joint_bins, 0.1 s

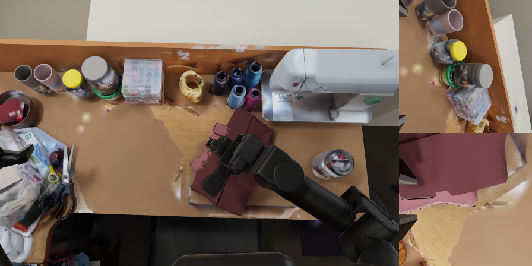R joints -21 -31 53 -119 58 6 81, 334 -11 126, 20 28 -94, 55 76 35, 39. L joints 19 35 48 -106 6 35 -74, 352 534 238, 70 -40 -60, -49 -87 0, 107. Camera 195 38 993, 22 0 -98, 2 -100 0

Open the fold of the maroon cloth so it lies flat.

128 128 128 129 128 128 128 92 128 128 128 128 128 128 128 255
